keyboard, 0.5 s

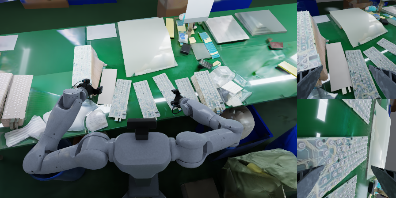R 208 1162 721, -35 57 74, -24 -82 51, 82. L -313 934 641, 22 60 77, 97 -3 -25, 83. Camera 1216, 2 86 51, 100 -2 0

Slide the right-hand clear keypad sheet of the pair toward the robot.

R> a10 f8 s14
